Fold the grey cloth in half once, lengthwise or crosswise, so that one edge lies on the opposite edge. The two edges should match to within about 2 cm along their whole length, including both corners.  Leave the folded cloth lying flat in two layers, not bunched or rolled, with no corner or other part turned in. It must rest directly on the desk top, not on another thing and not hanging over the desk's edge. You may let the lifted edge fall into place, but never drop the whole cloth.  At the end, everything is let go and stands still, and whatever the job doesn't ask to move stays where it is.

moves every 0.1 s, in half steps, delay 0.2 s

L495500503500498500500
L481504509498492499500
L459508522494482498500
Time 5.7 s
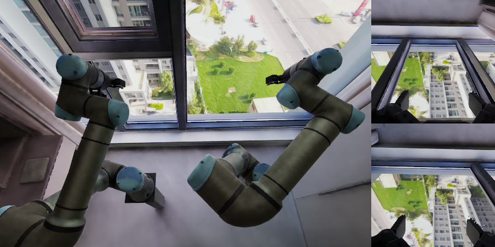C561 R604666395501587550400502500087 L415664391498587550400499498087

L433512533490472497500
L408518541488464497500
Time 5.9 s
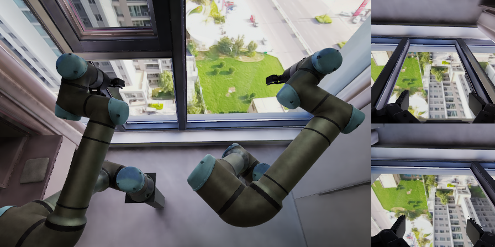C561 R604666395501587550400502500087 L413665392496587549400499495087

L381528542486458496500
L352540540485452494500
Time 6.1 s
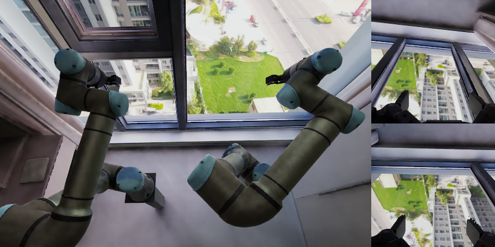C561 R604666395501587550400502500087 L407666395493589545401499486087

L325552533484446491500
L298564519482440489500
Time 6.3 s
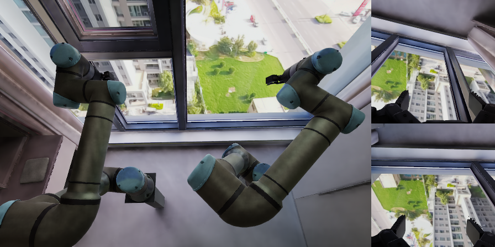C561 R604666395501587550400502500087 L395669399488591540404499472087

L276576499483438487500
L258590473483436485500
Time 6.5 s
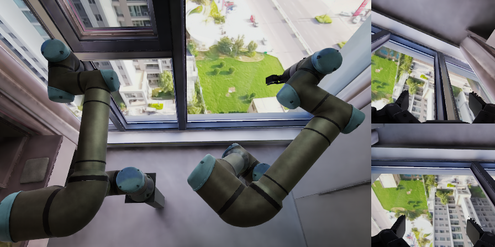C561 R604666395501587550400502500087 L379674401484593533410500456087

L250604442486434484500
L247616410486434484500
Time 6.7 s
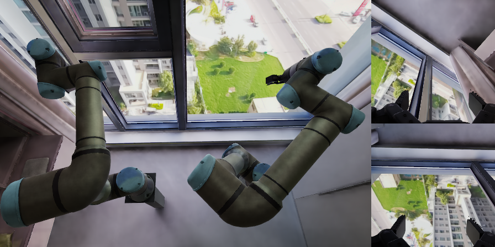C561 R604666395501587550400502500087 L358681401482595524421501438087

L253624379488434482500
L268630354488438482500
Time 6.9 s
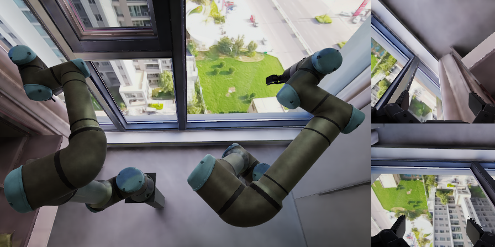C561 R604666395501587550400502500087 L335691395483597516436501423087

L291632333493440481500
L319630322494444484500
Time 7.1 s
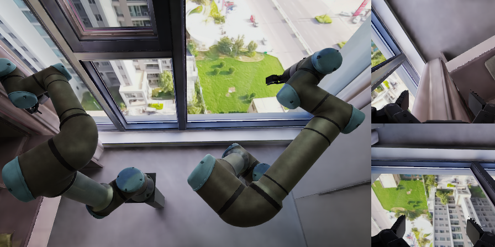C561 R604666395501587550400502500087 L312703384486599508453501412087

L350622322496450484500
L381608335495458486500
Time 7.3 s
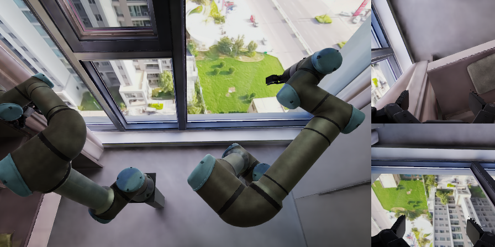C561 R604666395501587550400502500087 L293715368491599504471501404087

L411592357497466489500
L439570388498474491500
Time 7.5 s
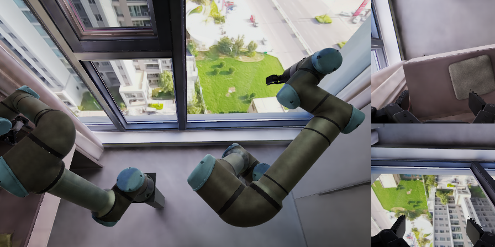C561 R604666395501587550400502500087 L280726352495600501486500401087

L465544430500484494500
L485518471501492498500
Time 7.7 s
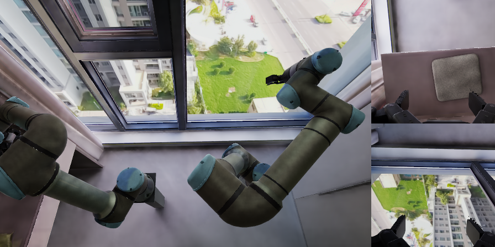C561 R604666395501587550400502500087 L272734339498600500497500400087

L496504493
hold
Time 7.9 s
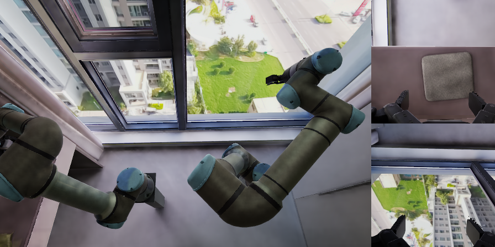C561 R604666395501587550400502500087 L270737333500600500501500400087

hold
hold
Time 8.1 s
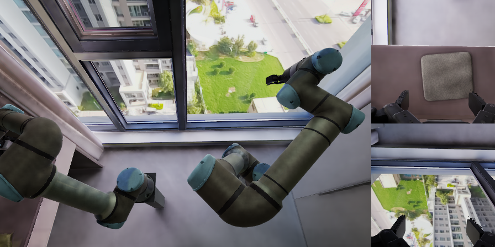C561 R604666395501587550400502500087 L269738333500600500502500400087

L494532509500496500500
L487604532500490500500
L486672550500482500500
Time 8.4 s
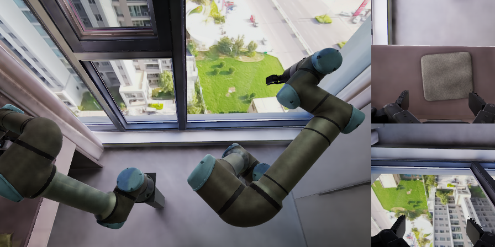C561 R604666395501587550400502500087 L269738333500600500502500400087

L494660546501484498500
L500586523501492498500
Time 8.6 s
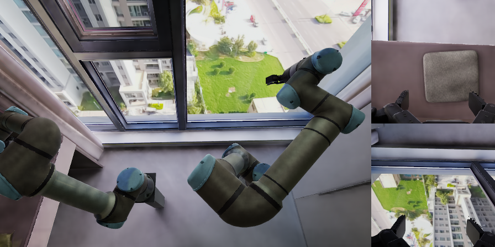C561 R604666395501587550400502500087 L268748336500600500506500400087

L502526507
L502504501
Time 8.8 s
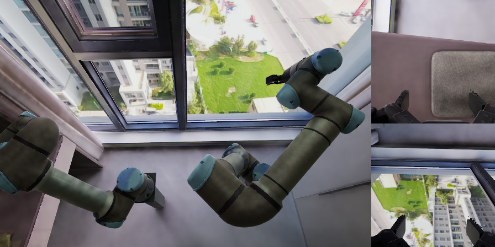C561 R604666395501587550400502500087 L267762340500600500511500401087

hold
hold
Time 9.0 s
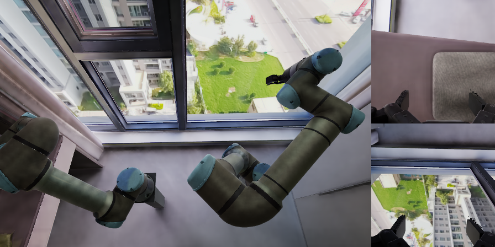C561 R604666395501587550400502500087 L267764340500600500511500401087

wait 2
L500508500500500500460
L500512500500498500460
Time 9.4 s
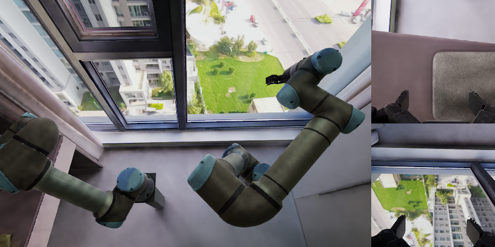C561 R604666395501587550400502500087 L267764340500600500511500401087

L500518500500498500460
L500520500500500500460
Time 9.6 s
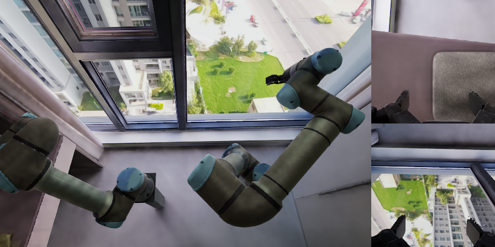C561 R604666395501587550400502500087 L267764340500600500511500401078

L500522500500500500472
L500522500500500500479
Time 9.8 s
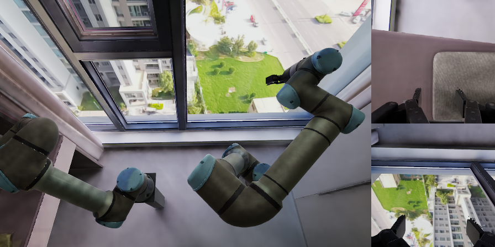C561 R604666395501587550400502500087 L267766340500600500512500401050

L500522500500500500493
L500520500
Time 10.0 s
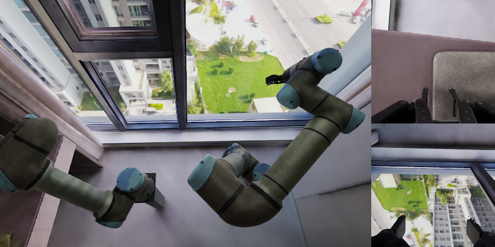C561 R604666395501587550400502500087 L267768340500600500512500401029

L500516500
L500514500
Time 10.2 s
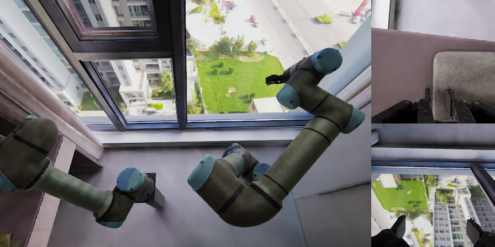C561 R604666395501587550400502500087 L267770340500600500512500401025

L500510500
L500508500
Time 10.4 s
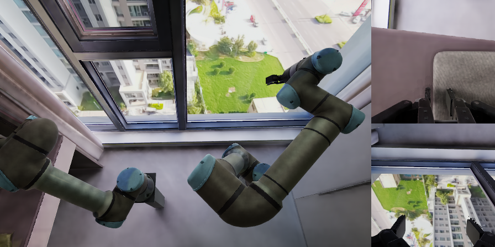C561 R604666395501587550400502500087 L267771340500600500511500401025

L500506500500500500474
L500506500500500500474
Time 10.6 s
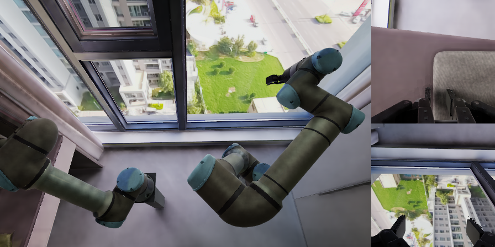C561 R604666395501587550400502500087 L267772340500600500511500401025

L500504500500500500475
L500502500500500500491
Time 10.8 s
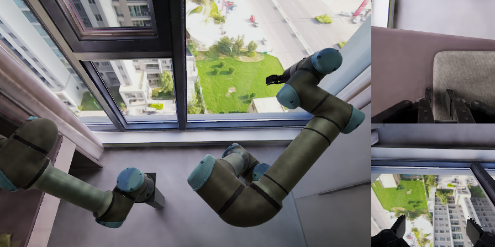C561 R604666395501587550400502500087 L267772340500600500511500401017

L500502500500500500491
L500500500500500500491
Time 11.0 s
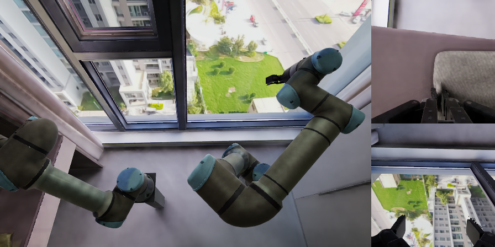C561 R604666395501587550400502500087 L267773340500600500511500401009

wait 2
L500490500502500501491
L500480500506500502491
L501470498508500500491
L499466496510498501491
L500466494512498501491
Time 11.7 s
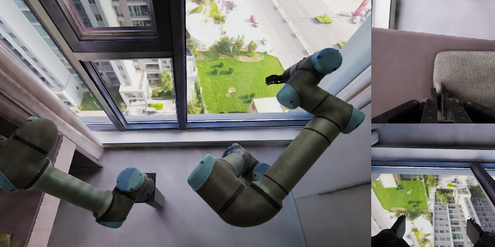C561 R604666395501587550400502500087 L267771340500600502511502401009

L498466491514500504491
L498478493508500502491
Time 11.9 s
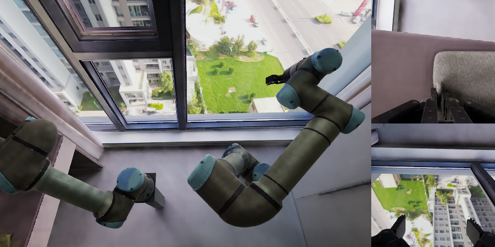C561 R604666395501587550400502500087 L267769340500600505512505401009

L497488497
L498494499
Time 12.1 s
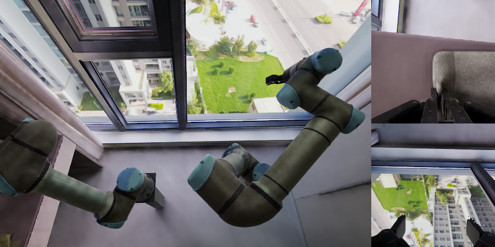C561 R604666395501587550400502500087 L267766339500600509512509401009

L498496499
hold
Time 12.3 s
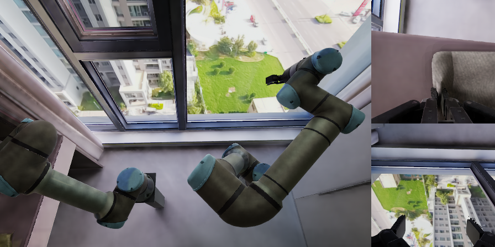C561 R604666395501587550400502500087 L267766339500600510512510401009

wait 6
L501490496506500502491
L500480492510500503491
L502476486516500502491
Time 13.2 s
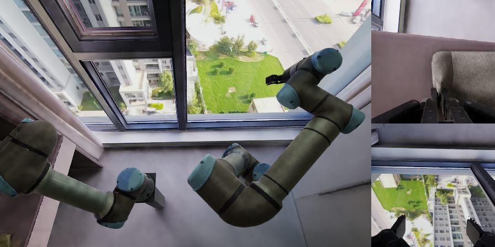C561 R604666395501587550400502500087 L267765339499600510512510401009

L502478484516500502491
L503480480518500501491
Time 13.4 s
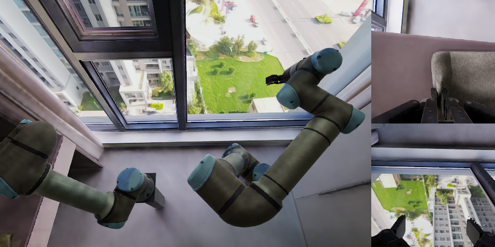C561 R604666395501587550400502500087 L267763338498599514512514402009

L503478480518500501491
L504480478520500501491
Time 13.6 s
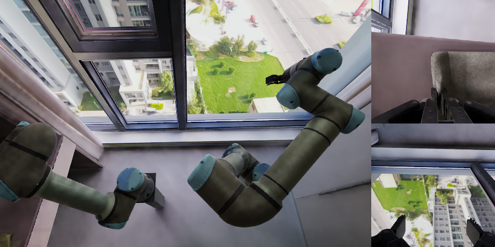C561 R604666395501587550400502500087 L267761337498598519512519403009

L504482478520500503491
L504486476520500503491
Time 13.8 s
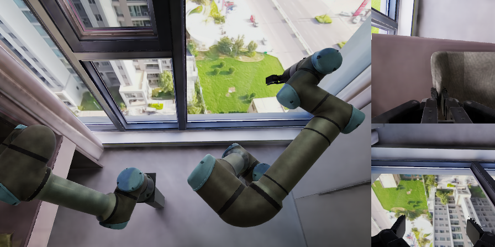C561 R604666395501587550400502500087 L267759335497597525512525404009

L505486474520500501491
L505488472522500502491
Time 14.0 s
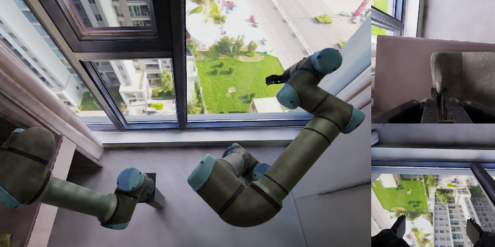C561 R604666395501587550400502500087 L268757333496595531511531406009

L504488472524500502491
L504492472526500503491
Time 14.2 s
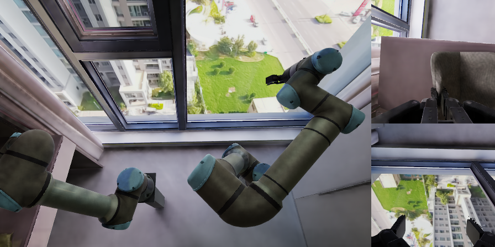C561 R604666395501587550400502500087 L268756331496593537511538408009

L504494472524500502491
L506502471524500502491
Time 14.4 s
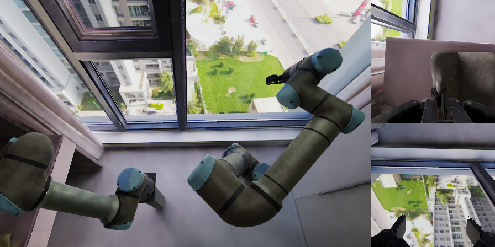C561 R604666395501587550400502500087 L268754328495589545511545411009

L506502471522500502491
L507506469522500502491
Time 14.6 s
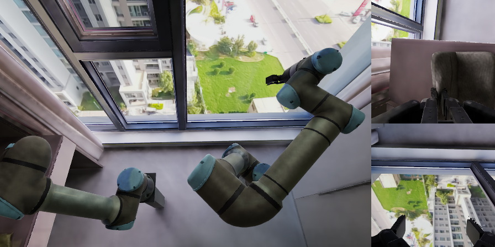C561 R604666395501587550400502500087 L268753326494585552510552415009

L504506470520500501491
L504510470520500501491
